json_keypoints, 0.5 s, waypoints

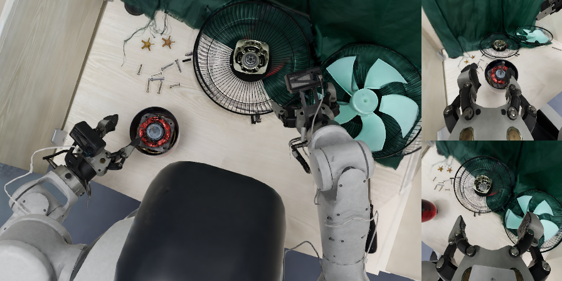R 448 -127 203, 63 36 -69, 50 -86 1, 120. L 274 218 191, 86 -46 -23, -47 -88 0, 56. Camera 135 -12 1321, 15 4 -99, 27 -96 0
{"right": {"points": [372.1, -170.0, 285.6, 412.5, -66.1, 202.7, 483.2, -187.2, 203.9]}, "left": {"points": [170.9, 273.8, 218.6, 255.7, 184.8, 191.5, 291.7, 251.6, 191.2]}}

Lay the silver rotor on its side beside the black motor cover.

{"right": {"points": [380.2, -134.8, 297.4, 400.9, -28.6, 210.2, 489.7, -137.1, 211.8]}, "left": {"points": [157.7, 270.3, 196.3, 232.3, 173.2, 171.5, 273.1, 229.5, 171.3]}}
